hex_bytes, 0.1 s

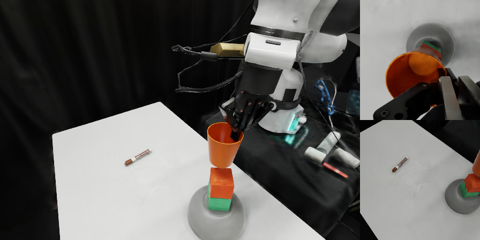R 127 267 329, -14 99 -4, 92 14 38, 4. Camera 554, -1 56 83, 100 2 0

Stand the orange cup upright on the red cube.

7F280C8257FB8017E9FFF
